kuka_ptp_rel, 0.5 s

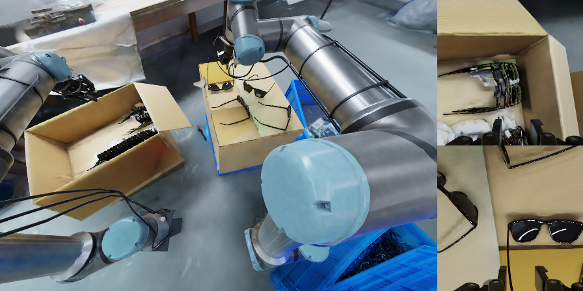R joints 101 -71 74 -117 -93 0, 696 -54 709, 42 2 -91, -16 98 -5, 34. L joints 114 -80 91 -113 -115 -184, 550 568 652, 34 -32 -89, 35 -83 43, 35. Camera 69 -3 1108, 45 1 -89, 1 -100 0

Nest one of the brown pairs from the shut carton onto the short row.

R: PTP_REL {A1 -0.17, A2 0.09, A3 0.48, A4 -0.58, A5 0.13, A6 -0.27}
R: GRIP(34.0)
